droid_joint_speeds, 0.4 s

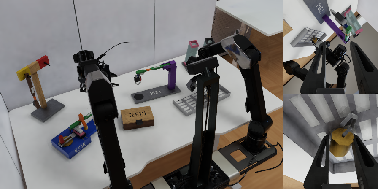R joints 15 113 -77 60 -10 -57, 277 -284 21, -7 -19 -98, 96 -30 -1, 31. L joints -8 112 -104 45 -44 -81, 401 151 187, 30 -75 -59, 73 -23 65, 35. Camera -504 504 922, 68 -36 -65, -48 -88 -1

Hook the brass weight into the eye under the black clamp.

[0.00, -0.01, -0.12, 0.14, 0.00, 0.00, 0.84, 0.00, 0.00, 0.00, 0.00, 0.00, 0.00, 0.62]
